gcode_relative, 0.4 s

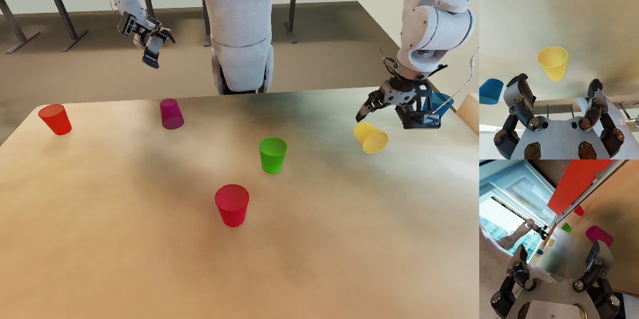R 97 -259 196, 91 40 14, 36 -54 -76, 119. L 412 371 113, -14 -7 -99, 6 -100 6, 105. Camera 992 1 552, -71 -1 -70, 2 100 -3

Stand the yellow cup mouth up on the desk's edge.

T1 G91 G1 X0.0 Y0.0 Z0.0 A0.0 B0.0 C0.0 S119.8
T2 G91 G1 X4.4 Y3.7 Z-9.3 A0.9 B5.1 C1.3 S104.7
